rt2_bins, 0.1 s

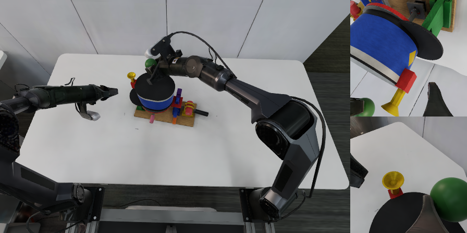R 441 74 264, 51 66 -56, 80 -60 2, 43. L 383 242 180, 49 -64 -59, 39 77 -51, 37. Camera -12 3 765, 44 -2 -90, 0 -100 2

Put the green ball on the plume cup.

0 125 137 130 129 127 134 255 128 128 128 128 128 128 161
